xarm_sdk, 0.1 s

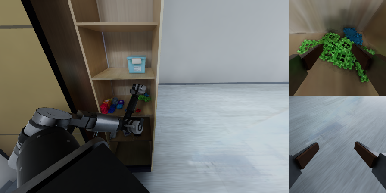R 703 -486 -210, 75 -1 -66, -2 -100 0, 74. L 846 728 63, 65 40 -65, 57 -82 7, 58. Base. Head 40 29. Camera 113 35 584, 67 57 -48, 64 -77 -1
right.set_servo_cartesian([703.3, -486.3, -210.5, 180.0, -48.4, -1.1])
right.set_gripper_position(850)
left.set_servo_cartesian([845.7, 728.3, 62.6, 174.0, -49.2, 39.6])
left.set_gripper_position(663)
base.move(0.0, 0.0, 0.0)
head.move(40.0, 28.6)

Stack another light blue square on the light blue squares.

right.set_servo_cartesian([703.3, -486.3, -210.7, 180.0, -48.4, -1.1])
left.set_servo_cartesian([891.4, 730.6, 62.4, 172.4, -49.8, 39.5])
left.set_gripper_position(687)
